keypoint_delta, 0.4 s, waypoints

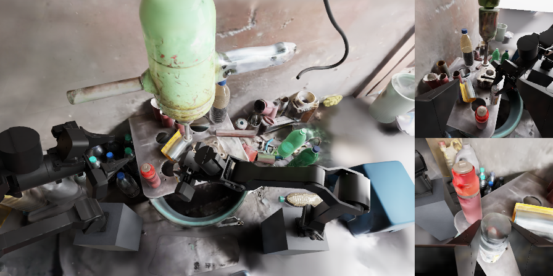R -81 705 284, -79 54 30, 36 0 93, 25. L -207 490 246, 73 43 54, 60 -1 -80, 72. Camera 835, 2 87 50, 100 -2 0

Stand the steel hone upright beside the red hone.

R500507500510500524492500477 L500500500500499500500499500
